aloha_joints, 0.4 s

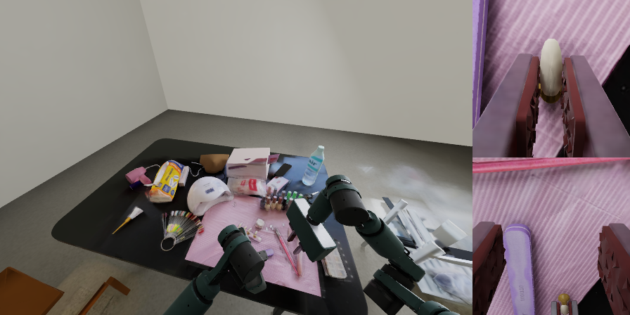R joints 144 -89 43 106 54 -124 -26, 399 -193 105, -3 16 -99, -98 -20 0, 32. L joints -85 -132 155 -90 25 105 18, 359 -68 28, 9 -29 -95, -96 -29 0, 7. Base. Camera 156 0 654, 79 -1 -61, -1 -100 0
[-1.490, -2.309, 2.707, -1.569, 0.430, 1.830, 0.321, 0.08, 2.520, -1.556, 0.753, 1.856, 0.946, -2.159, -0.458, 0.37, 0.000, 0.000, 0.000]

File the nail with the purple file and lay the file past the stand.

[-1.509, -2.315, 2.725, -1.626, 0.418, 1.882, 0.313, 0.00, 2.517, -1.593, 0.702, 1.779, 0.897, -2.092, -0.469, 0.37, 0.000, 0.000, 0.000]
